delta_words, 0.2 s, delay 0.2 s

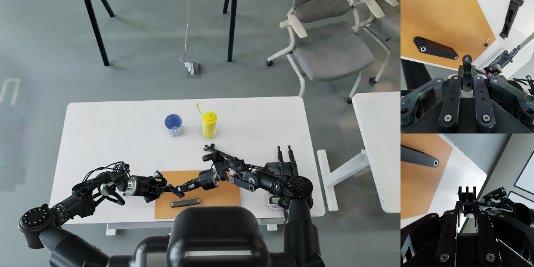R -96 1123 259, -87 47 -15, -37 -82 -43, 21. L -134 1127 264, 73 68 10, 42 -57 71, 14. Camera 1272, -1 91 41, 100 1 0

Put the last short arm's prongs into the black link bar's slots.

R up 1 tipaway 0 open 14 L right 2 up 1 near 1 tipaway 0 close 12
